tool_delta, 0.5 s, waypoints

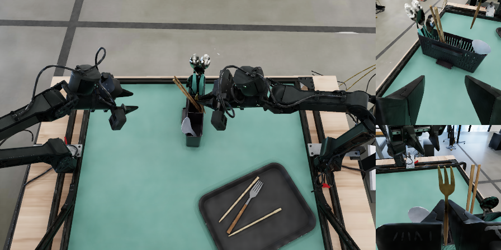R 37 774 443, -88 43 19, 20 -3 98, 4. L -187 795 453, 75 58 31, 38 -1 -92, 50. Camera 1016, -1 91 42, 100 1 0

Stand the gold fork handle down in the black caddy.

R494503536500500501496 L500500500500500500501
